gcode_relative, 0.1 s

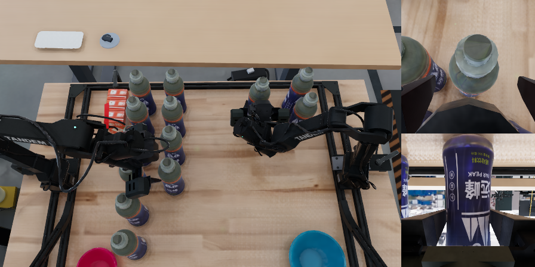R 247 -175 95, 95 0 -31, 0 100 0, 61. L -13 132 216, 6 -58 -81, -100 -9 -1, 77. Camera -293 4 1018, 42 1 -91, -1 -100 -1

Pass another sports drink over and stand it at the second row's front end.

T1 G91 G1 X0.1 Y-1.0 Z0.1 A0.0 B0.0 C0.0 S19.2
T2 G91 G1 X-0.3 Y1.3 Z1.6 A0.0 B0.0 C0.0 S75.1
